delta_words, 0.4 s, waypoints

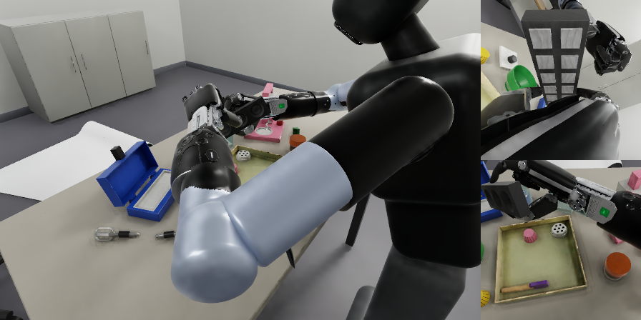R -22 323 646, -33 8 -94, -50 -86 10, 45, tips 1 14 145, -9 76 134, -10 40 76, -28 43 76, -45 48 72. L -34 255 601, 32 35 88, -61 -63 48, 68, tips -21 -5 143, -11 75 131, 0 49 79, 16 48 69, 34 54 70. Camera 496, 0 56 83, 100 0 0

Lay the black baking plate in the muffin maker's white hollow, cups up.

R left 12 up 29 away 3 tipnear 20 cw 9 tipright 14 close 45i500500500 L right 5 down 6 away 14 tipaway 0 open 7
